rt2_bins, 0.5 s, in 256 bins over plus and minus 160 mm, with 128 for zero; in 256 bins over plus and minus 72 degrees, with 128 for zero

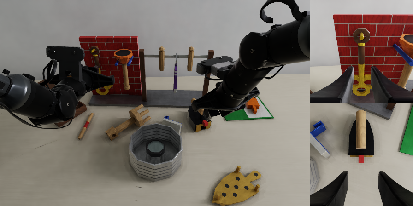R 408 -168 96, 35 13 -93, 31 -95 -2, 40. L 527 164 160, 98 -6 -19, -6 -100 -1, 23. Camera 5 -20 452, 78 1 -62, 0 -100 -2

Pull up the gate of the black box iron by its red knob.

0 129 128 128 128 128 128 155 128 128 128 129 128 128 193
